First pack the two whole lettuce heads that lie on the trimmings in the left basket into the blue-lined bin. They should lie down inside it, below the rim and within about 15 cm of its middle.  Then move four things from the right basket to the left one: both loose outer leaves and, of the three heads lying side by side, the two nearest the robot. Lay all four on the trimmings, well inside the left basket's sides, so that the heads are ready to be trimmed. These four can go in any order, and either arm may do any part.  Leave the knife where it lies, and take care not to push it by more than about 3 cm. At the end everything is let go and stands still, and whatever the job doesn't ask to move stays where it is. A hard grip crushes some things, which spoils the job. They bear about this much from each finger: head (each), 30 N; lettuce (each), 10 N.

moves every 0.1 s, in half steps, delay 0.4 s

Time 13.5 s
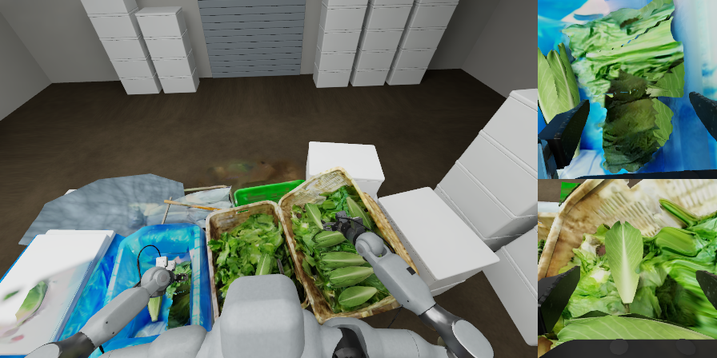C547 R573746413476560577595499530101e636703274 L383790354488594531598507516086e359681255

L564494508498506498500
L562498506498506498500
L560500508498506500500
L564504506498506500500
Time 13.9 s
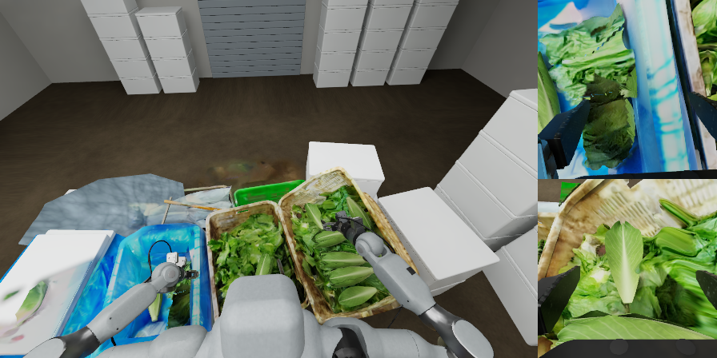C547 R573746413476560577595499530101e636703274 L396786356491595531599506511086e358685260

L564506508498506500500
L562506508498506500500
L564506508498506498500
L564506508498506498500
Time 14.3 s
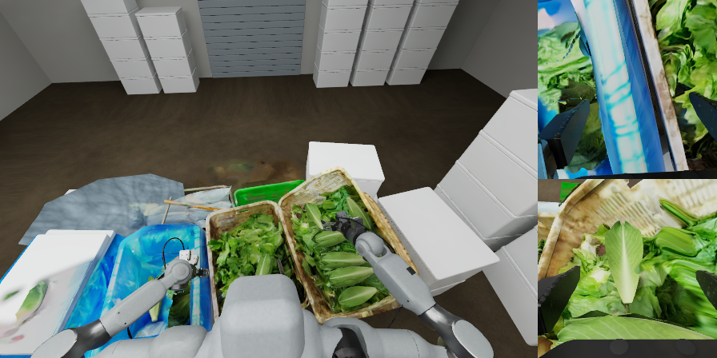C547 R573746413476560577595499530101e636703274 L411785357494595530600504507086e357695267

L562508506498506500500
L564510506498506500500
L562510506498506500500
L562510506496506499500e521522561
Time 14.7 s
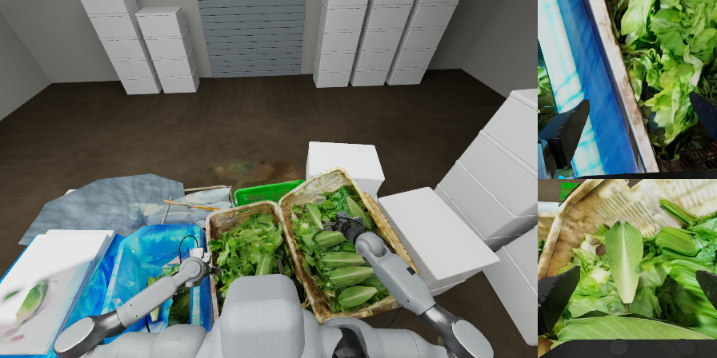C547 R573746413476560577595499530101e636703274 L425786360498595530600502502086e359708278

L562510508496506499500e522512565
L553508510498506500500
L556510507498506500500
L558512507498506502500
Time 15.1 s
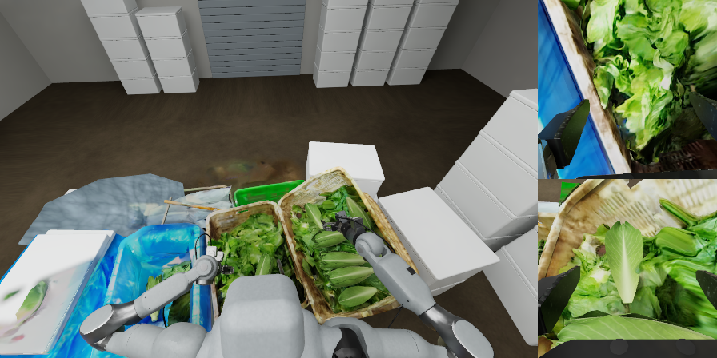C547 R573746413476560577595499530101e636703274 L440786362501595530600500497086e363719290

L560514508498506500500e534502568
L557516509498504500500e532490565
L555518511498506502500
L555522509498506502500
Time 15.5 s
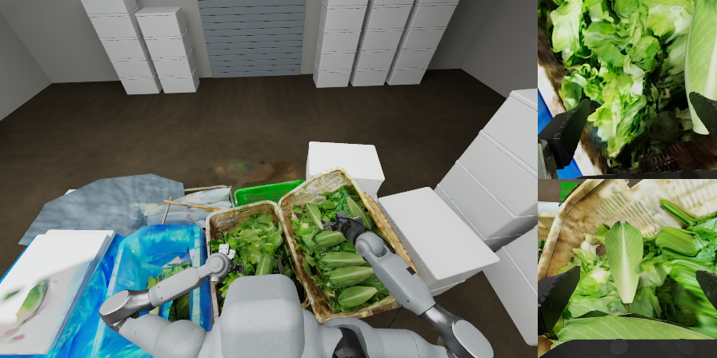C547 R573746413476560577595499530101e636703274 L454787364505596529600498492086e369724303

L551528510498506502500
L549532508498506502500e537490552
L544532507496504501500e531476551
L521522508
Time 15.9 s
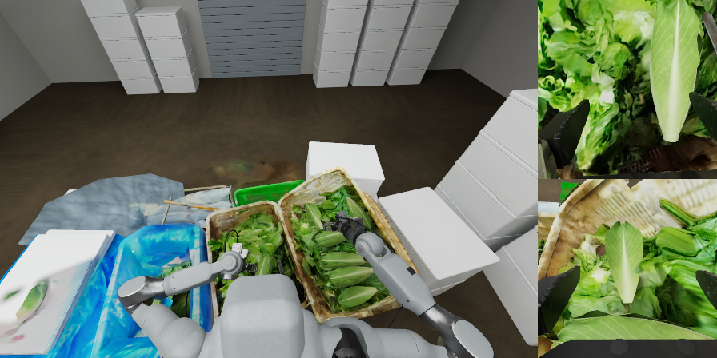C547 R573746413476560577595499530101e636703274 L469789365509596528599495487086e377726316

L513524507499502504500
L513528505e513480525
L512528500498502502500e511470527
L503522505
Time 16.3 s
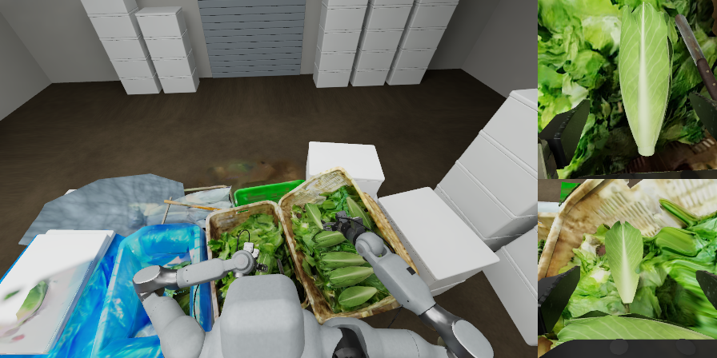C547 R573746413476560577595499530101e636703274 L481793367511596527598493483086e385725326

L501520504
L502518502498500502500e507480516
L500518502e505472517
L495516507
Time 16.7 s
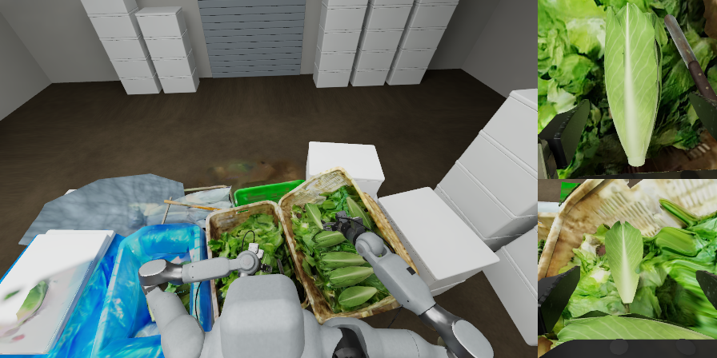C547 R573746413476560577595499530101e636703274 L486797368512596526598493481086e388723331

L499516504499500504500
L498514502
L494512501e500484508
L490510500e497482506
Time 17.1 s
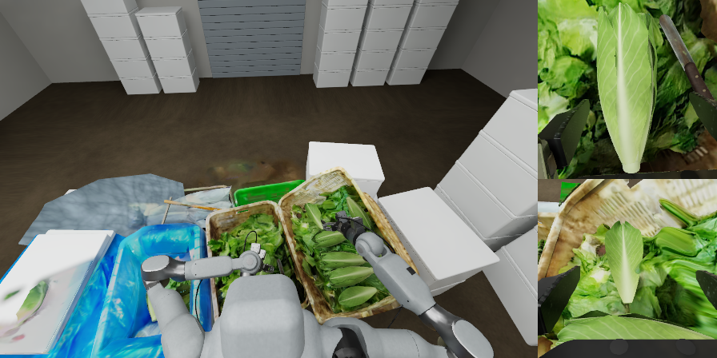C547 R573746413476560577595499530101e636703274 L488799368513596526598492480086e390720333

L485506503
L487508502
L488508500
L490506500
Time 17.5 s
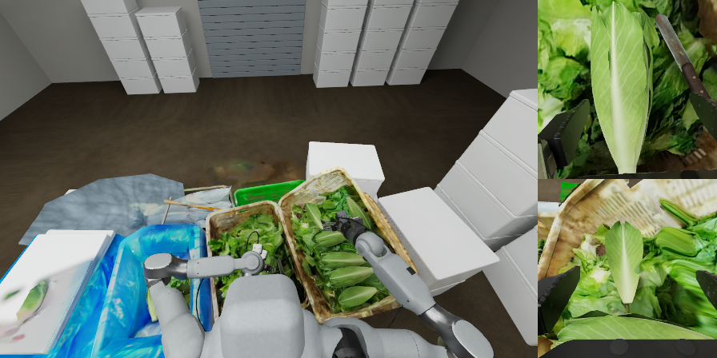C547 R573746413476560577595499530101e636703274 L490800368513596526598492480086e391719335

L492504500
L496502501
hold
hold
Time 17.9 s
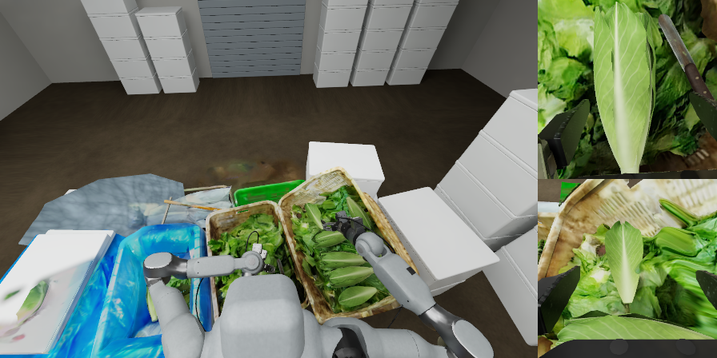C547 R573746413476560577595499530101e636703274 L489800368512596526598493480086e391718335

hold
L498528510500506500500
L496554520500510500500
L493550513
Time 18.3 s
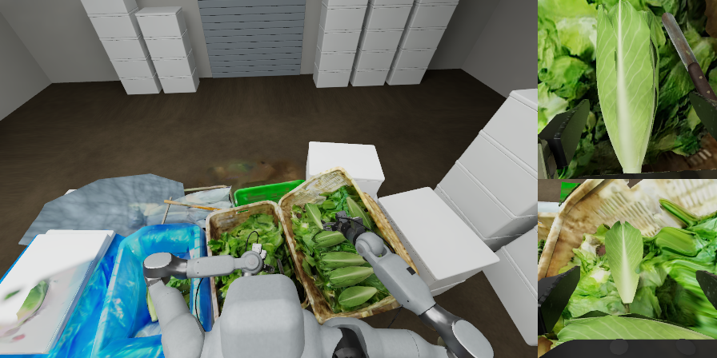C547 R573746413476560577595499530101e636703274 L488801368512596526598493480086e391718335

L494542509
L502538509500502498500
L501538504
L502526500
L504520501500502500500
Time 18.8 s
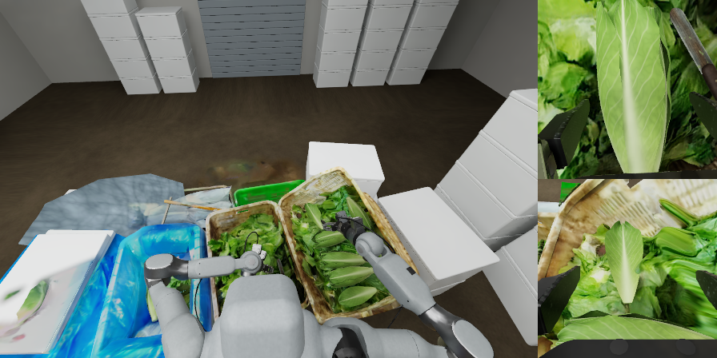C547 R573746413476560577595499530101e636703274 L487809372512596525597494476086e391720335

L506518501
L504518501
L504516499
L504516499
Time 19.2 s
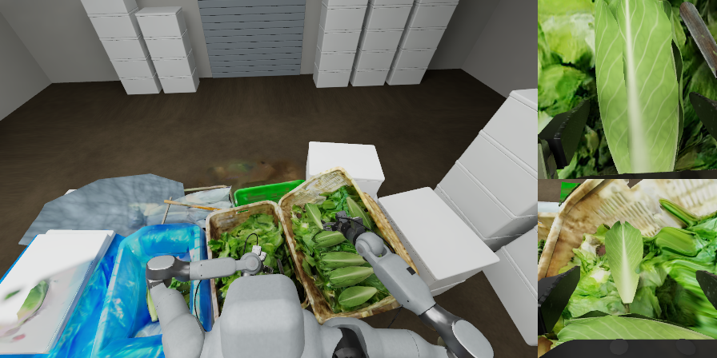C547 R573746413476560577595499530101e636703274 L487815373513596525597493475086e392723334

L504516501
L504514501
L504508501498500500493
L504502499498500500493
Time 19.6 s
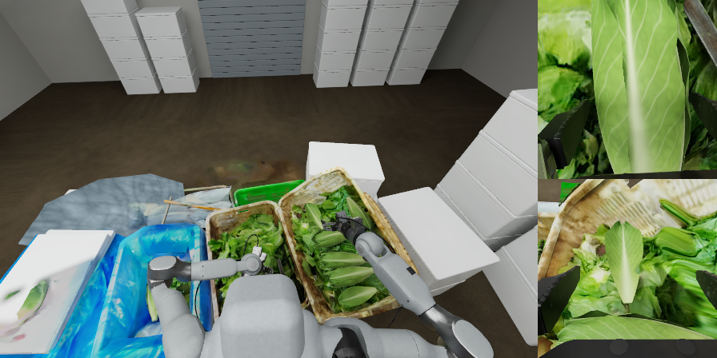C547 R573746413476560577595499530101e636703274 L487818373513596525597494475086e392724334

L506498501500500498486
L506498501500502498486
L504498501500502500486
L500498502502500500486
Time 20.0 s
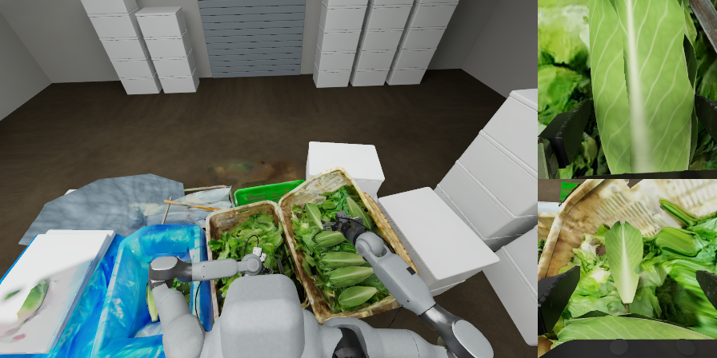C547 R573746413476560577595499530101e636703274 L487821373513596524597494475082e393725334

L497500504502498500486
L500500500500500500493
L500500498500500500493
L500500498500500500493
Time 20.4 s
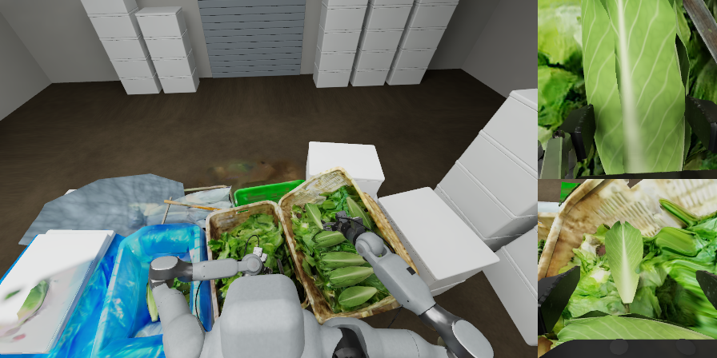C547 R573746413476560577595499530101e636703274 L488820373514596524596493474067e393725334

hold
hold
hold
L498474498
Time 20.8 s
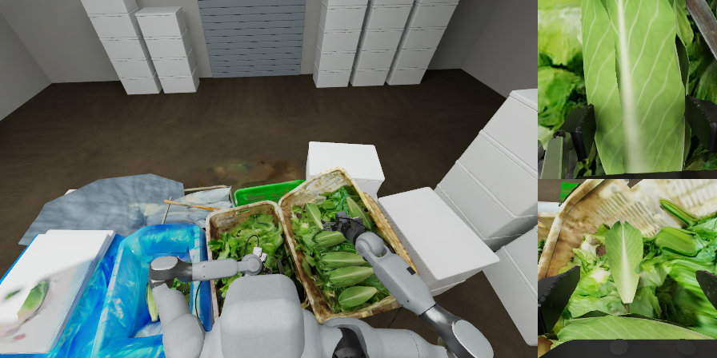C547 R573746413476560577595499530101e636703274 L488820373513596525596493474067e393724334

L496446499
L477418502504498501490
L455408499506494501490
L448430496504492501490
L448450496506492499490
L445462491504492501490
L443464491504494503490
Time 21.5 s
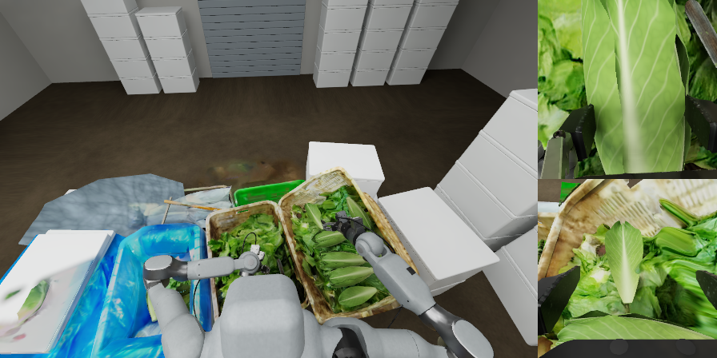C547 R573746413476560577595499530101e636703274 L483810372511596525597495476067e389720333

L444462493506494501490
L444464493506492501490
L442464493504492503490
L445464491504492501490
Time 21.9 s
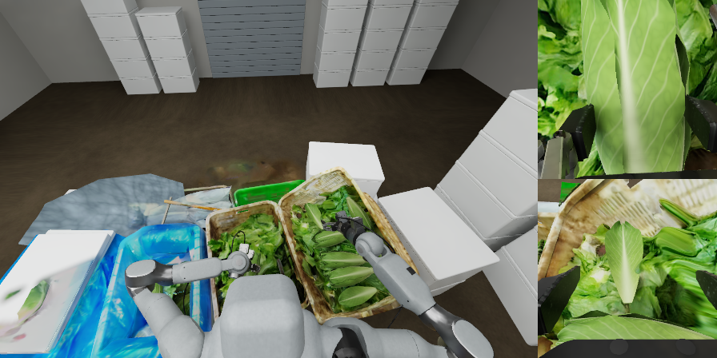C547 R573746413476560577595499530101e636703274 L470801370508596527598497482067e379713325

L442462493506492501490
L444464493506492503490
L442466493504492503490
L442468493504494501490e471466439
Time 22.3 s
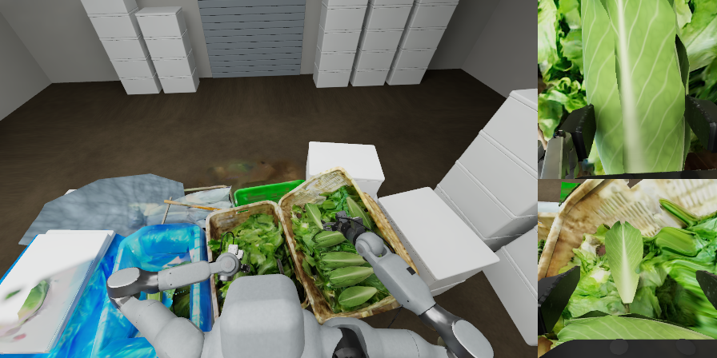C547 R573746413476560577595499530101e636703274 L458795367504595530599499488067e371708315

L438470494506492501490
L434474491506492503490
L439480490504492503490
L439484490504492501490
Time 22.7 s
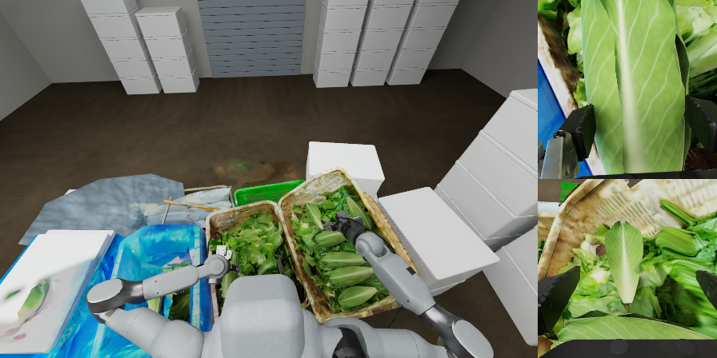C547 R573746413476560577595499530101e636703274 L445789365500595532600502494067e364703303

L434486491506492501490
L434488491504492503490
L437492490504492503490
L434494491506492503490
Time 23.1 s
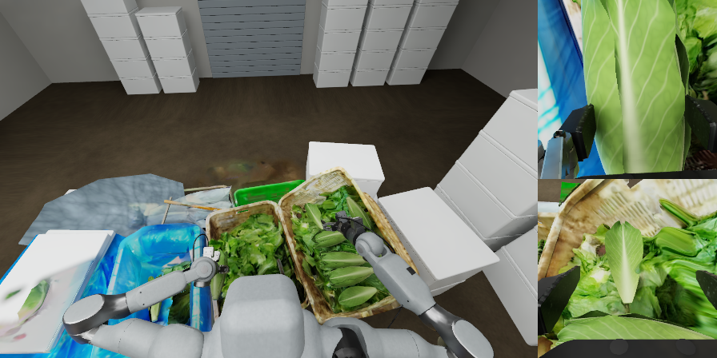C547 R573746413476560577595499530101e636703274 L431785362496594534600504501067e359698289

L435498487504492503490
L435500487502492502490
L431500488504490503490
L431500488504490503490
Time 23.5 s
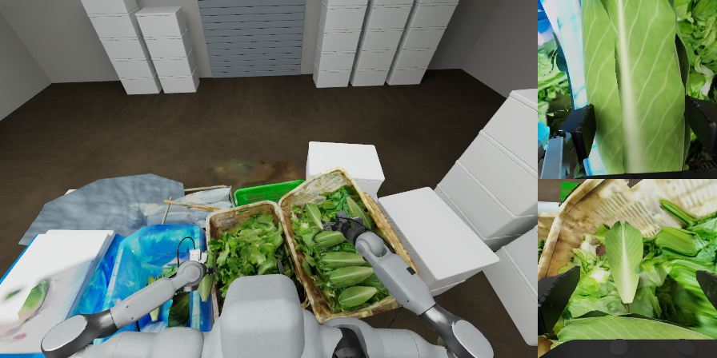C547 R573746413476560577595499530101e636703274 L417783360492593537600506507067e357695274

L431502486502492502490
L429500488504492503490
L429500488504490503490
L431502488502490502490
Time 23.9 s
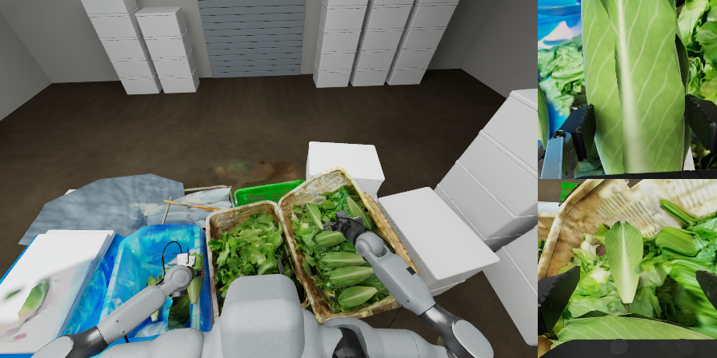C547 R573746413476560577595499530101e636703274 L404783357488592538599508513067e357692260

L429502490504490503490e511468463
L429500488504490503490e512462468
L429504486502492502490
L429506490504492503490
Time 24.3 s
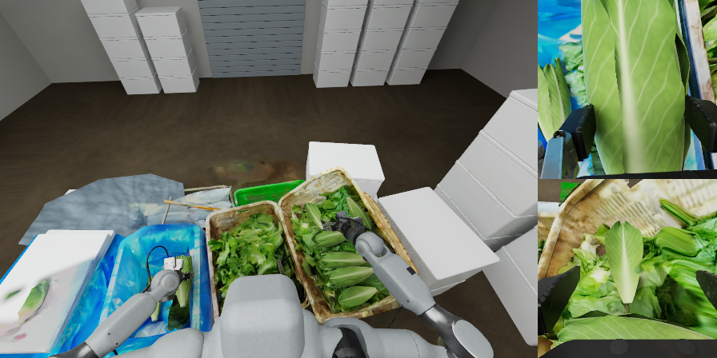C547 R573746413476560577595499530101e636703274 L390783355484591539598509519067e360689249

L429516490503490505490
L433526489504490503490
L443538489502492500490e500476508
L443548487502492502490e496478520
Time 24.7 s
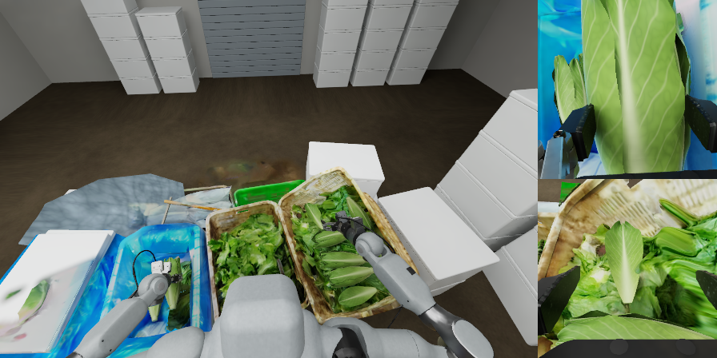C547 R573746413476560577595499530101e636703274 L376784352480589540596510524067e362684243

L457556492
L471564492
L482570497500498500490
L489574496
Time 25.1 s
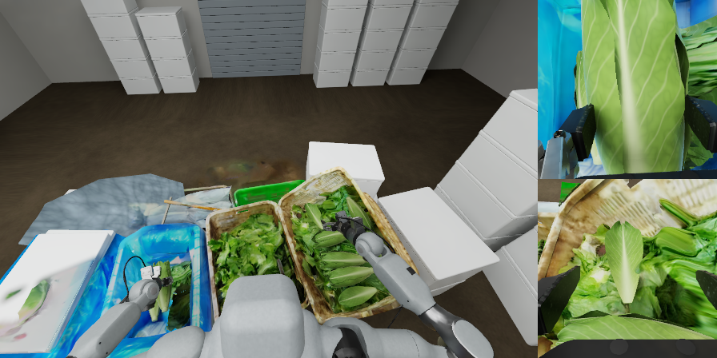C547 R573746413476560577595499530101e636703274 L363790350476588541594511531067e363681242

L496572497
L496564497
L498552500
L498542500
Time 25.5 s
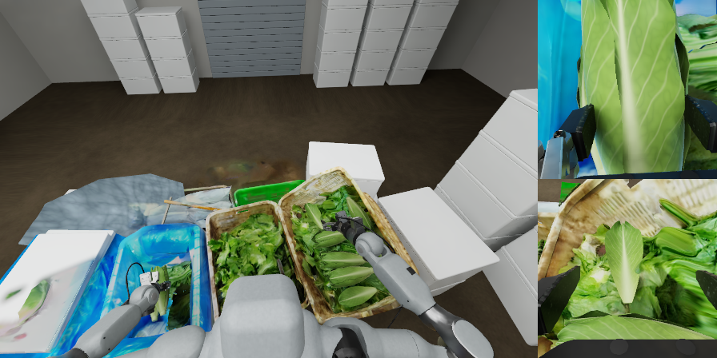C547 R573746413476560577595499530101e636703274 L358802349474587541594512533067e361682248

L500526502
L500520502
L501520504
L502520502
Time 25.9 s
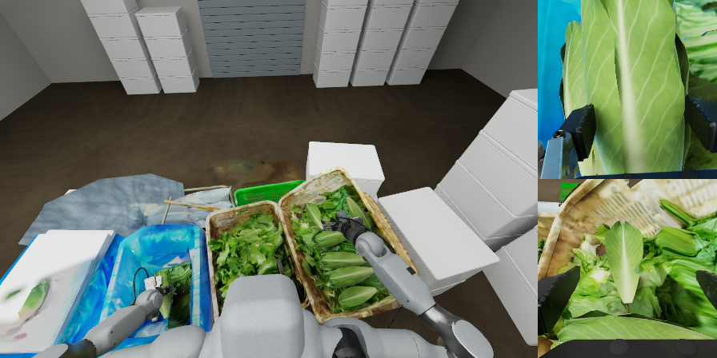C547 R573746413476560577595499530101e636703274 L357814348474588541594512533067e359686255

L501516504
L499514504
L501514504
L501516504
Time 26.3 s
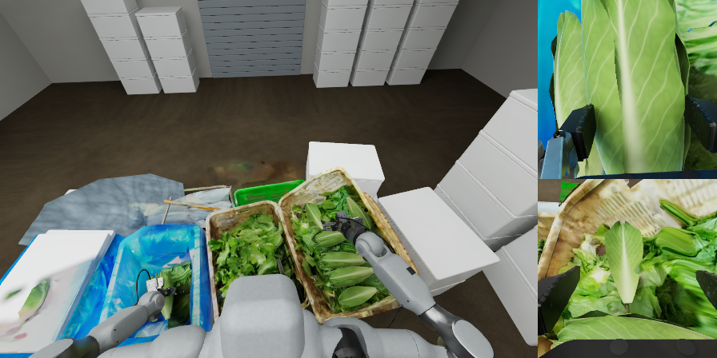C547 R573746413476560577595499530101e636703274 L357819348474588541594512533067e358688258

L501512504
L502504502500500500514
L502504502500500500513
L502502502500500500510
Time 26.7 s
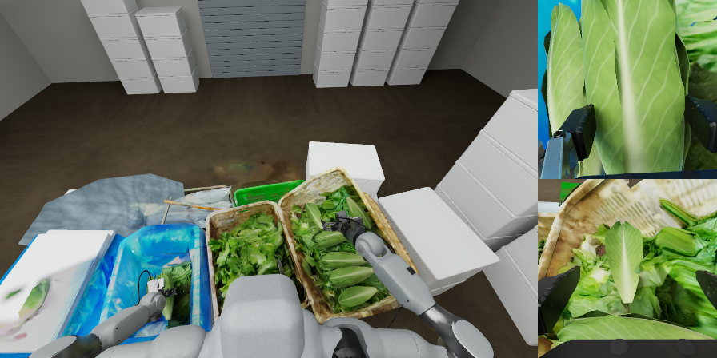C547 R573746413476560577595499530101e636703274 L357822348474588541594512533067e358689260

hold
hold
hold
hold
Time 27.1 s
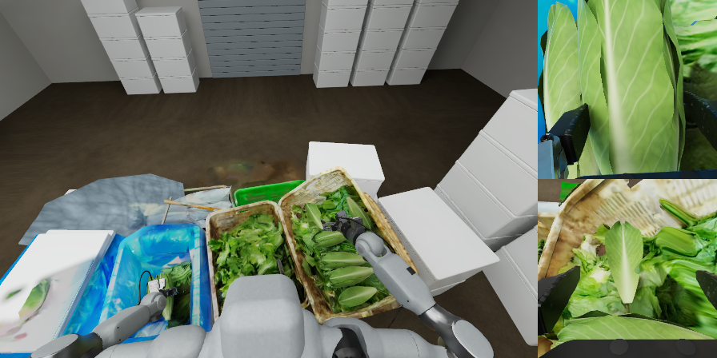C547 R573746413476560577595499530101e636703274 L357823349474587541594513533078e357690261

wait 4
L500478500
L500454500
L498418498504502499500
L497398495507504497500
L494394480511506496500
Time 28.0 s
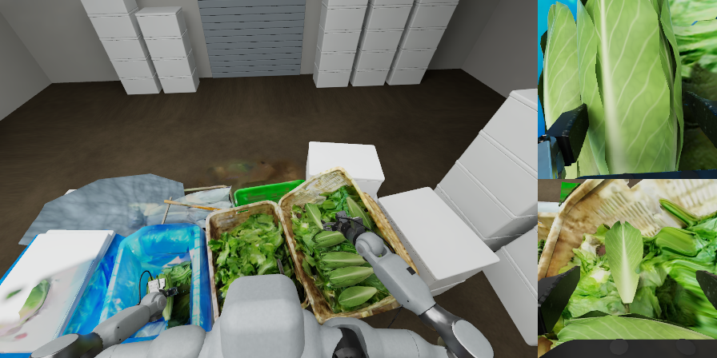C547 R573746413476560577595499530101e636703274 L357822348474588540594513533079e358689260

L493396472518510493500
L490408457518512493500
L487414453518512493500e561418420
L491442464513506494500e544440454
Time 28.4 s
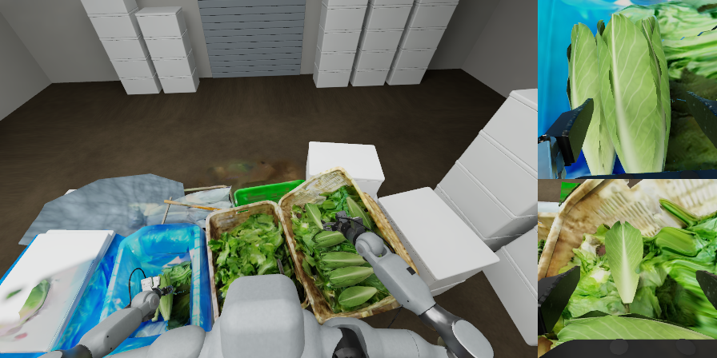C547 R573746413476560577595499530101e636703274 L357807346477587543595510531079e361681248

L489470473506502499500
L500488490
L497496493
hold
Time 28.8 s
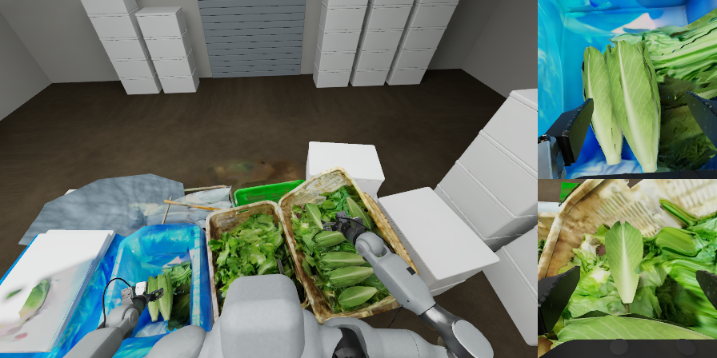C547 R573746413476560577595499530101e636703274 L356789339486582555597501523079e371668231

hold
hold
hold
hold
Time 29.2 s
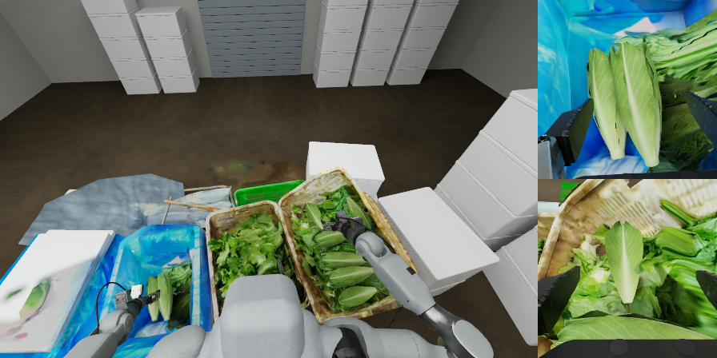C547 R573746413476560577595499530101e636702274 L356787337487581557597500522079e374664228

R491512517489500494491
R483524535478500488491
R484528548475500481493
R489536545473500482500
R494526531482500488500
R496518530488502489500e450428568
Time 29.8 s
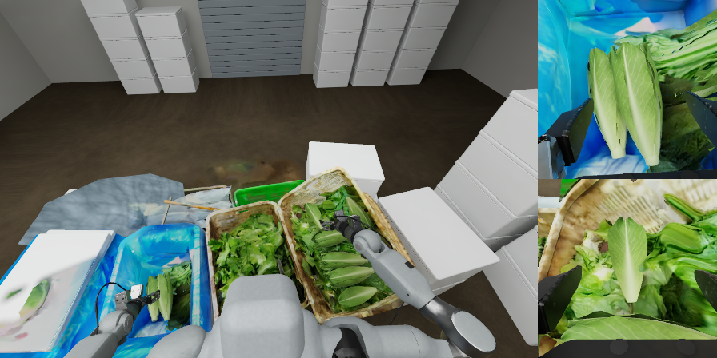C547 R571747415477564573595500531096e635693280 L355786337487581557597500522079e374664228

R493522525485502491500e444430566
R495514526488500489500
R500516518489500492500
R497510516491500494500
